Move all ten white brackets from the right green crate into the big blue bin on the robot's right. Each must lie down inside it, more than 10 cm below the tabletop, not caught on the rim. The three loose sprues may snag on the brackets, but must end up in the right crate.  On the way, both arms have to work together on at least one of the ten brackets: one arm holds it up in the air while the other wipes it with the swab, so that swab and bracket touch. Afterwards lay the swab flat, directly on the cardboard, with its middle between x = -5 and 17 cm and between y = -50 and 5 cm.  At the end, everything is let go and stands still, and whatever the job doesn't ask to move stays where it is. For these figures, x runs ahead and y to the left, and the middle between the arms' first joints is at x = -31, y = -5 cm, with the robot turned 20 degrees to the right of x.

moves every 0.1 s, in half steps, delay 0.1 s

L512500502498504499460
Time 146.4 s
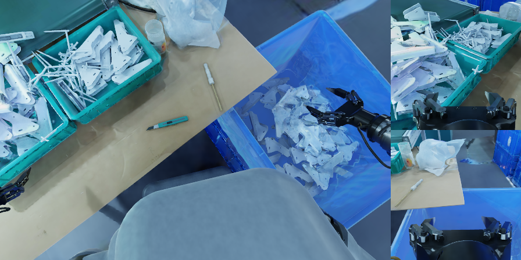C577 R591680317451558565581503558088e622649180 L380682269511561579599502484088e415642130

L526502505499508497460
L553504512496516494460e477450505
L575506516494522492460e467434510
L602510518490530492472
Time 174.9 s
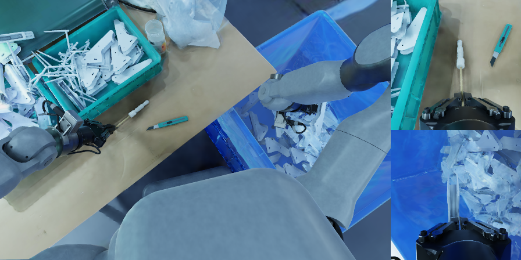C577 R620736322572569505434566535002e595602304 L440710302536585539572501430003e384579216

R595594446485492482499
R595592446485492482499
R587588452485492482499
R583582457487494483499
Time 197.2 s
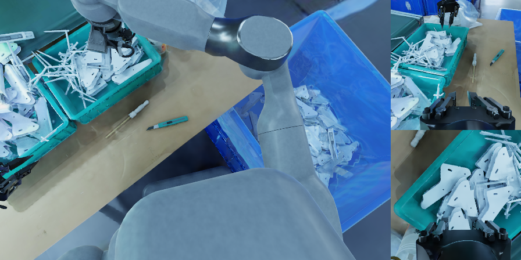C577 R445685361489597521402487512035e538617316 L401669271542564564583501444021e410572157

R509498510
R503498503
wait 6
R501508504
R501518509
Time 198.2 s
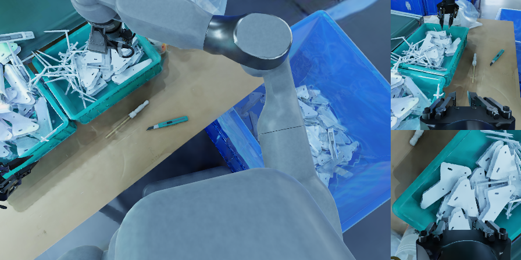C577 R446686362490597522402487512035e537614316 L401669271542564564583501444021e410572157

R500536511503498499500
R500546513e492498497
R497546508e489496496
R500534511
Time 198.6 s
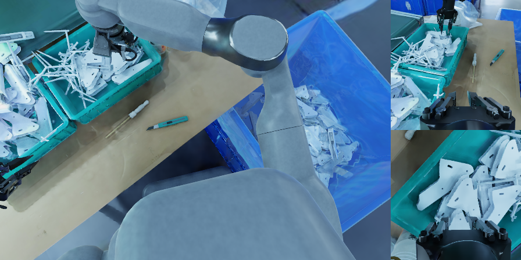C577 R445693364490597522401487511035e536615316 L401669271542564564583501444021e410572157

R500526506
R499524504
R499512502
R500506500
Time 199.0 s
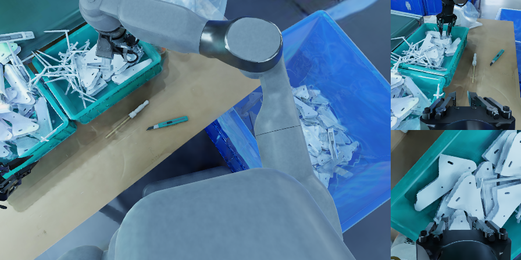C577 R445698365490597523401487511035e535616316 L401669271542564564583501444021e410572157

hold
hold
R501502498500500500473
R499502497500500500473
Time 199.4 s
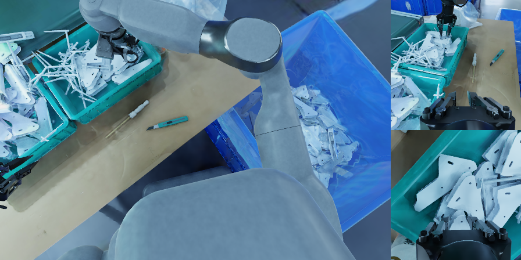C577 R445698365490597523401487511031e535617316 L401669271542564564583501444021e410572157

R503502499500500500482
R503500499500500500482
R500496494504498499482e505482498
R499490491508494501490e511474500
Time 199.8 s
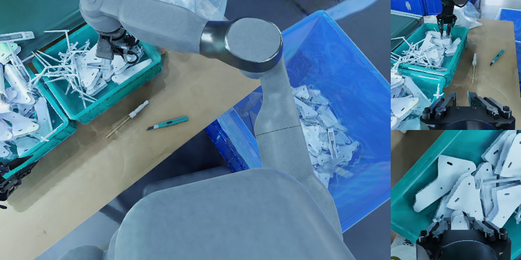C577 R445698365490597523401487511027e536616316 L401669271542564564583501444021e410572157

R497484484515488501490
R495482483518488502490
R491482476516486503490
R491482476516486503490
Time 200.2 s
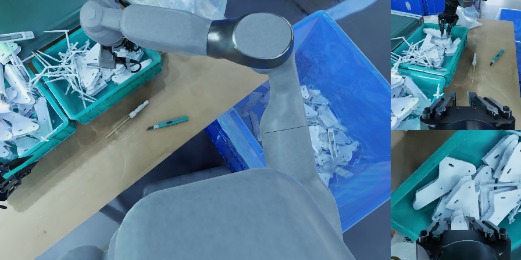C577 R444695363486593533401484503027e539611316 L401669271542564564583501444021e410572157

R490476473516488501490
R488472466516486501490
R489464471510490501490
R492462474e505490498
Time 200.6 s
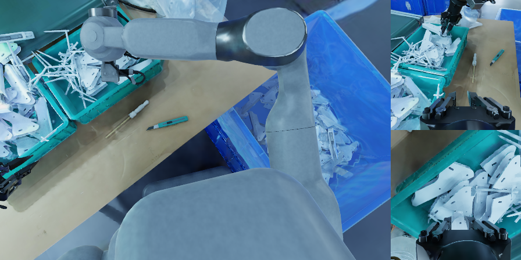C577 R443690359482589542402483493025e543607315 L401669271542564564583501444021e410572157

R491466484e501494498
R493478489500498500490
R498490495
R497494497
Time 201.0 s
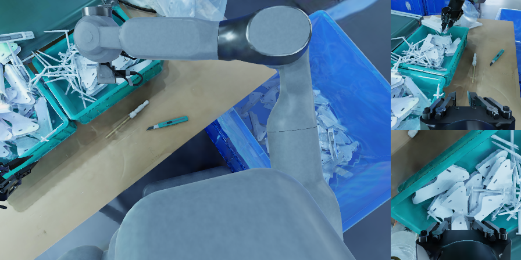C577 R442684356482589543402484492025e543605315 L401669271542564564583501444021e410572157

R499498497
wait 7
R507492492
R515486486500504500490
R531470477501508503490
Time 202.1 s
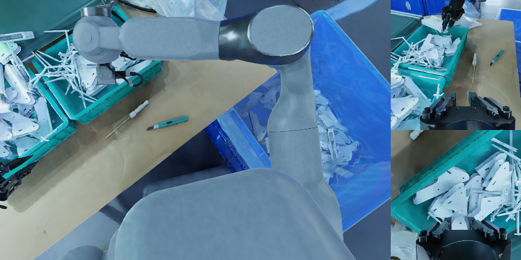C577 R442684355482589542402484491025e543604315 L401669271542564564583501444021e410572157

R544460465501510503490
R566446451501514504490
R580440439498518506490
R598442439498522506490e586440473
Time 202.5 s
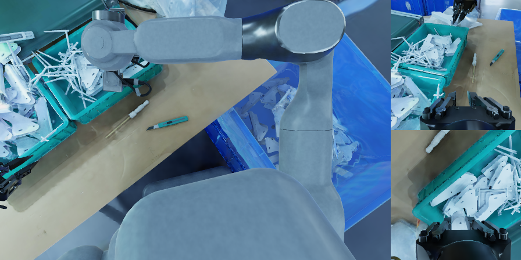C577 R455674347485588544402481503025e555598313 L401669271542564564583501444021e410572157

R606448438498524506490e591438464
R622460447498528506490
R626476453495530507490
R630492461493532508490
